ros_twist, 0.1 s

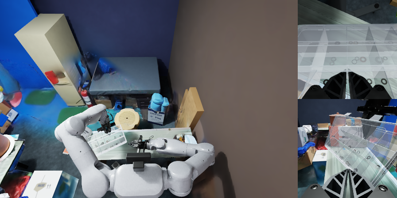R 292 91 158, 17 95 -26, 98 -18 0, 0. L 388 263 147, -25 -11 -96, -43 90 1, 2. Camera -129 -26 1220, 64 -4 -77, -3 -100 2

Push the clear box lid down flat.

right_twist: {linear: {x: 0.000, y: 0.000, z: 0.000}, angular: {x: 0.00, y: 0.00, z: 0.00}}
right_gripper: {position: 0.000}
left_twist: {linear: {x: -0.005, y: -0.013, z: 0.032}, angular: {x: 0.17, y: -0.59, z: -0.99}}
left_gripper: {position: 0.000}
